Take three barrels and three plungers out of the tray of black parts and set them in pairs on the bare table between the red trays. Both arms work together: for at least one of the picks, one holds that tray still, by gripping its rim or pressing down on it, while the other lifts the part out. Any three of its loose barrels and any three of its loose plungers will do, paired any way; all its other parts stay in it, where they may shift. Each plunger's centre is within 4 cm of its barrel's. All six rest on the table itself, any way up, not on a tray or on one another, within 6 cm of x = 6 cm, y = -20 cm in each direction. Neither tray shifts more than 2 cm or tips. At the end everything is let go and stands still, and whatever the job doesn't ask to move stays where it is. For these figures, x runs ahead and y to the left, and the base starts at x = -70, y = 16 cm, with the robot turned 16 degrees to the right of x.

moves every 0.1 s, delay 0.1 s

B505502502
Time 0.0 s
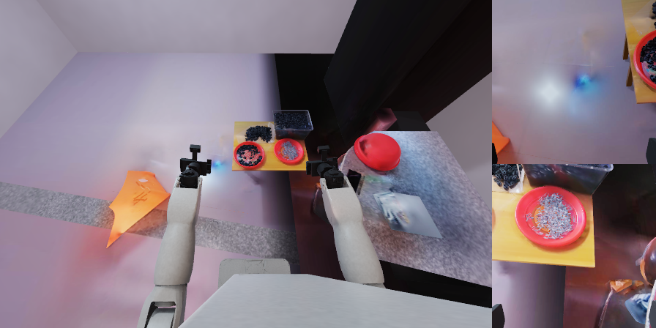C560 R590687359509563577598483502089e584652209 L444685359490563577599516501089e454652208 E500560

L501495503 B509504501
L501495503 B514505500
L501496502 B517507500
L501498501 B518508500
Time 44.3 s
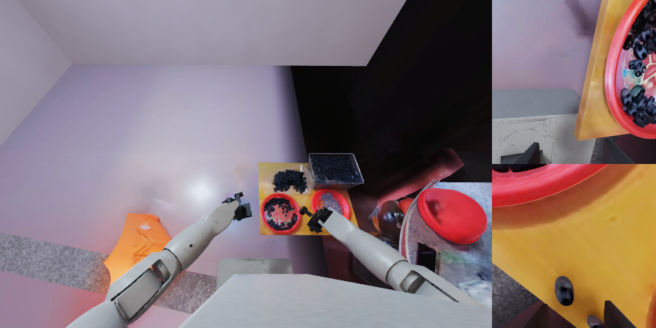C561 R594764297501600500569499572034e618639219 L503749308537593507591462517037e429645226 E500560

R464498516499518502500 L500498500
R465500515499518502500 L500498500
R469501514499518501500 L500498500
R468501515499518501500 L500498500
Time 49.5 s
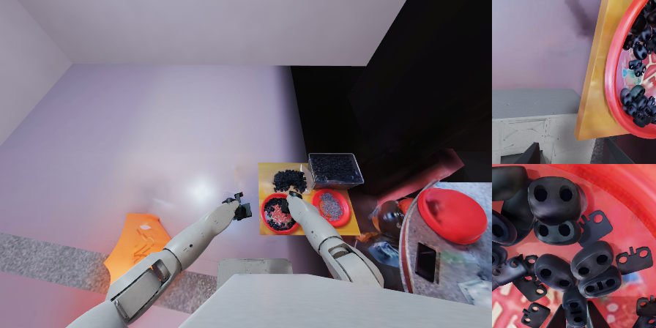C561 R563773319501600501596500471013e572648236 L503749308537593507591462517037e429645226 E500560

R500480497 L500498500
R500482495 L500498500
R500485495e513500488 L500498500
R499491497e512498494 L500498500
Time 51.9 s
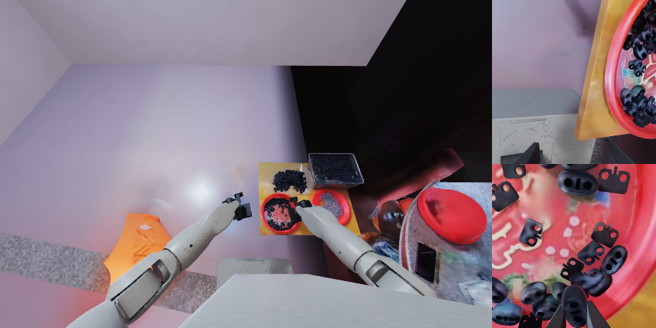C561 R572766304499600499597502523013e603644226 L503749308537593507591462517037e429645226 E500560

R544495480501462499500e561465516 L500498500
R546499478500463498500e553466517 L500498500
R540505483500468498500e534474518 L500498500
R530509494500475498500 L500498500
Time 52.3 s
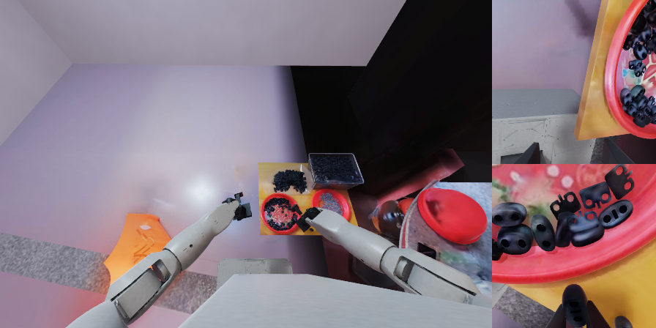C561 R582767295499600498576502565013e620635230 L503749308537593507591462517037e429645226 E500560

R515510505501488499500 L500498500
R500510508 L500498500
R493510504 L500498500
R493510499 L500498500
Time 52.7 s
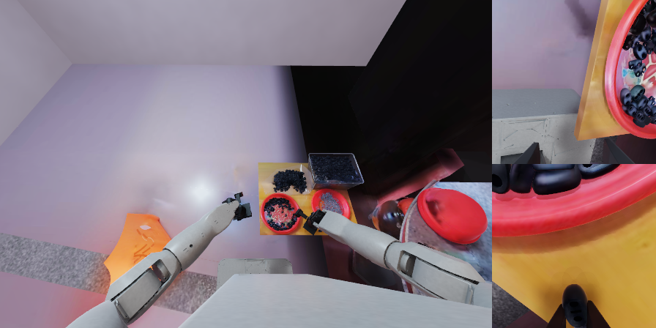C561 R591772295501600500565499576013e623633235 L503749308537593507591462517037e429645226 E500560

R496507498 L500498500
R498505498 L500498500
R498501500500500500522 L500498500
R497499500500500501522 L500498500
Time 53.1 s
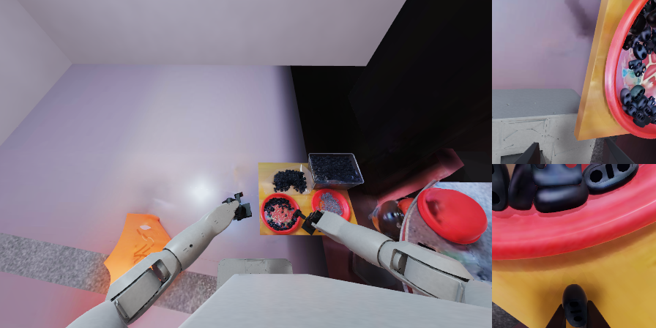C561 R590775295501600500565500576016e620635236 L503749308537593507591462517037e429645226 E500560

R497499499500500501515 L500498500
R498498500 L500498500
R498498499 L500498500
R497498499 L500498500
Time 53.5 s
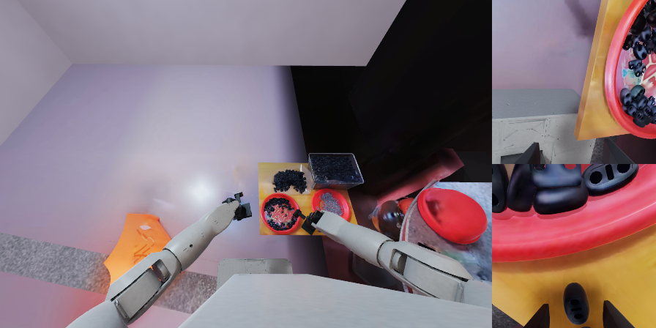C561 R590775295500600500565500576033e620634236 L503749308537593507591462517038e429645226 E500560

R498498500 L500498500
L500498500
R499498500 L500498500
L500498500
L500498500
L500498500
L500498500
L500498500
L500498500
L500498500
L500498500
L500498500
L500498500
L500498500
R500489500 L500498500
R500480500500498500500 L500498500
R497475502500493500507 L500498500
R502476506500489498507 L500498500
R496481511500486498500 L500498500
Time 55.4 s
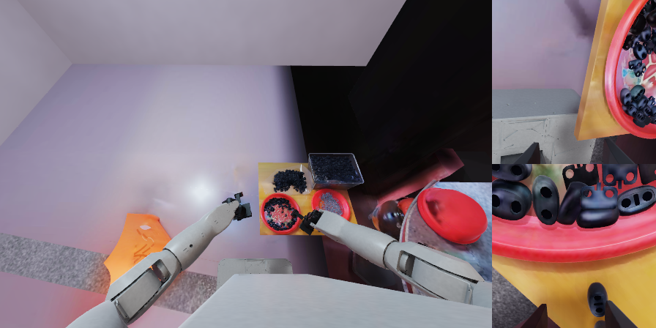C561 R585769294498600499559502580037e623632236 L503749308537593507591462517038e429645226 E500560

R486483520501484499500 L500498500
R478487526501483500500 L500498500
R470491528501482501500 L500498500
R466494527502481501500 L500498500
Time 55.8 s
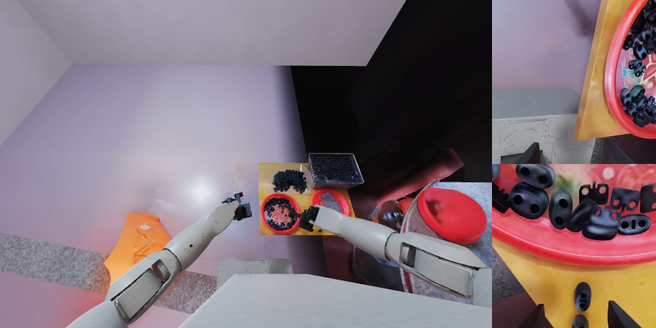C561 R581765298501600498539502592039e624629242 L503749308537593507591462517038e429645226 E500560

R467496526502481501500 L500498500
R471497525501483500500 L500498500
R476498523501485500500 L500498500
R480498519501489500500 L500498500
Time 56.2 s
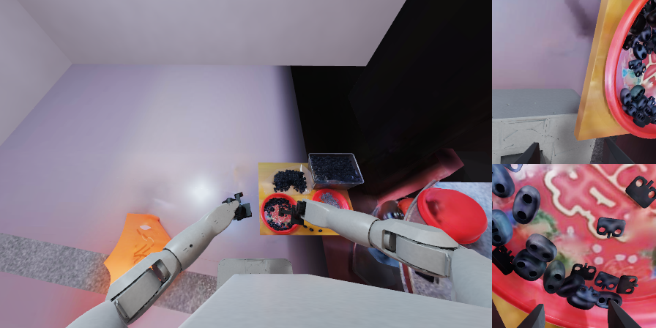C561 R569765306500600498514502599039e616630252 L503749308537593507591462517038e429645226 E500560

R486501514501491500500 L500498500
R491505510501492500500 L500498500
R493505508500493499500e484505501 L500498500
R494504504500494499500e487505498 L500498500
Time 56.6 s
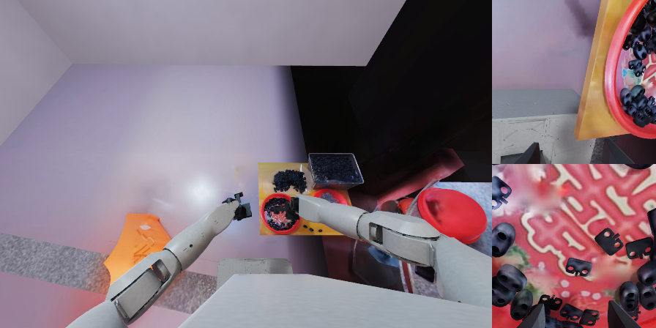C561 R564767312500600500501500600039e610630257 L503749308537593507591462517038e429645226 E500560

R495505500500500500500 L500498500
R499507498500505500500 L500498500
R502505498500505500500 L500498500
R502504499500505500500 L500498500
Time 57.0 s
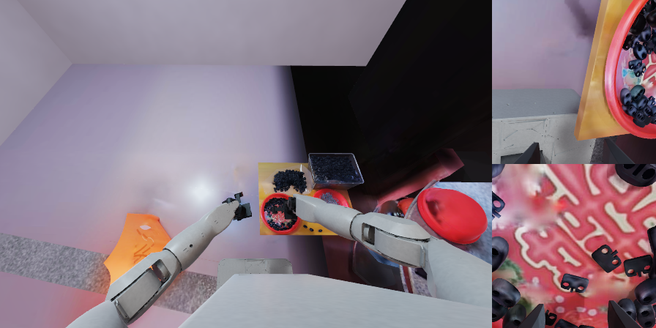C561 R562769313500600499501501600039e605633256 L503749308537593507591462517038e429645226 E500560

R501503500500507500500 L500498500
R501503500500508499500 L500498500
R500503499500507499500 L500498500
R500502499500504500500 L500498500
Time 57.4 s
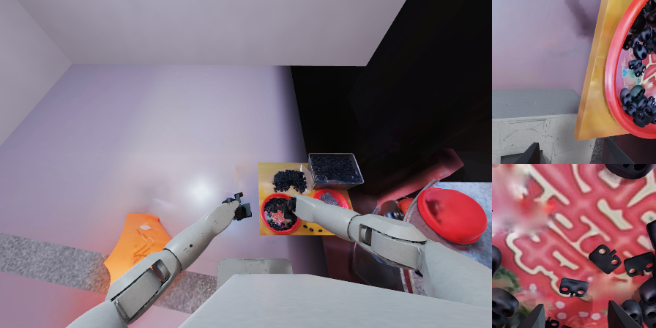C561 R562771313500600499510501600039e604634255 L503749308537593507591462517038e429645226 E500560

L500498500
R501498500 L500498500
R502498501 L500498500
R502498501 L500498500
R502498501 L500498500
R501498500 L500498500
R501498500 L500498500
R500498500 L500498500
R500498500 L500498500
R500498499 L500498500
R500498500 L500498500
L500498500
R500500500500502500500 L500498500
R500503500499505500500 L500498500
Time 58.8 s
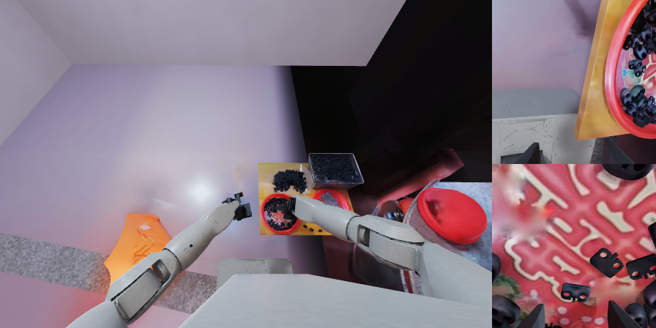C561 R562771313500600499513501599039e602635255 L503749308537593507591462517038e429645226 E500560

R500506499499506500500 L500498500
R497507498499505500500 L500498500
R496505498500505500500 L500498500
R495503499500505501500 L500498500
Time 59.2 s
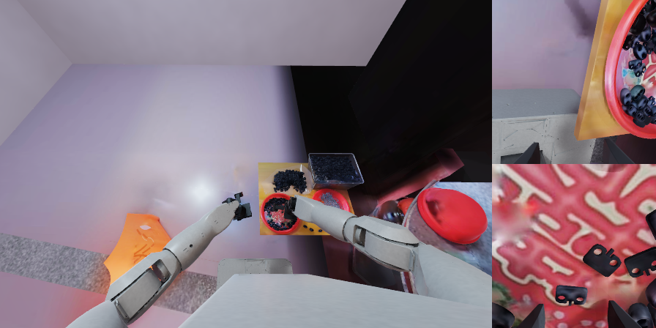C561 R563774313500600498520502598039e599636254 L503749308537593507591462517038e429645226 E500560

R498502499500505500500 L500498500
R500502499500505500500 L500498500
R499501499500506500500 L500498500
R498500498500506500500 L500498500
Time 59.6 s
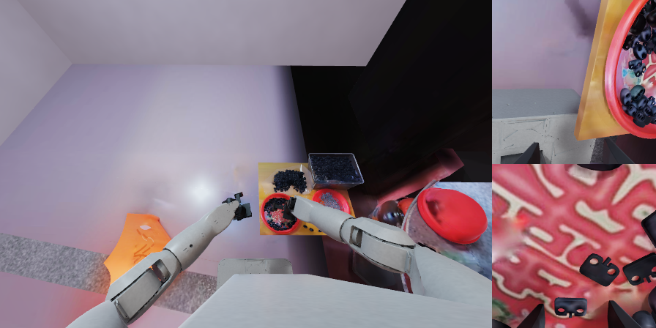C561 R563775313499600499528501596039e597637253 L503749308537593507591462517038e429645226 E500560

R498499498500503500474 L500498500
R497499498499500500474 L500498500
R498498500499500500486 L500498500
R498498501 L500498500
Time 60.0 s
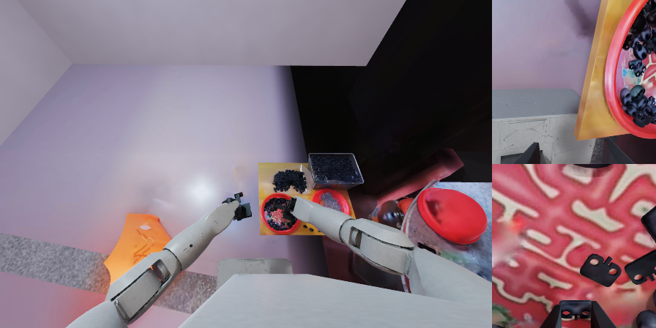C561 R563776312499600499532501595018e597638252 L503749308537593507591462517038e429645226 E500560

R498493500 L500498500
R498487500 L500498500
R499480500500500500506 L500498500
R506476500 L500498500
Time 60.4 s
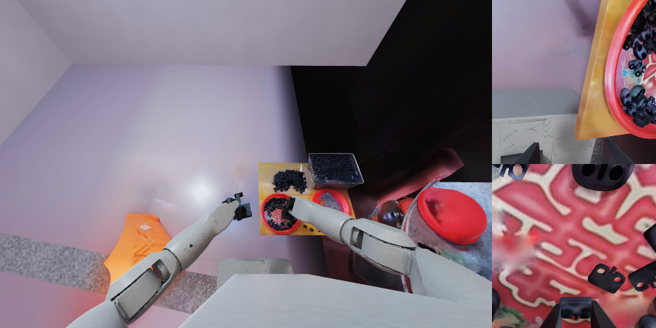C561 R560773312499600498531502595018e599637252 L503749308537593507591462517038e429645226 E500560

R510477501 L500498500
R510480501 L500498500
R506488501 L500498500
R503493502 L500498500
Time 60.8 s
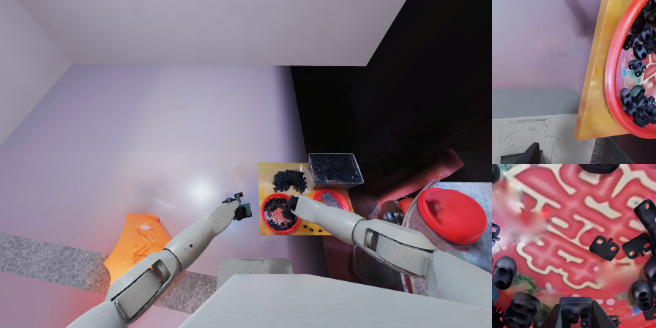C561 R561766311499600498532502595018e607635251 L503749308537593507591462517038e429645226 E500560

R503497501 L500498500
R502497501 L500498500
R502498501 L500498500
R502498501 L500498500
R501497501 L500498500
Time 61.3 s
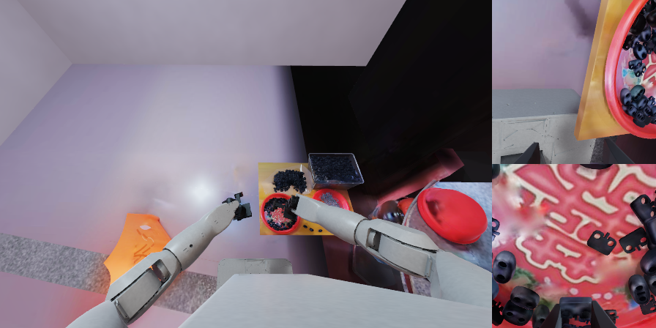C561 R562766311499600498532502595018e608634251 L503749308537593507591462517038e429645226 E500560

R501497500 L500498500
R500498500 L500498500
L500498500
R500498500 L500498500
R500498500 L500498500
R500498500 L500498500
R500498500 L500498500
R510497497500504500500 L500498500
R521497493500509500500 L500498500
R542497487501517499500 L500498500
R559499477500522498500 L500498500
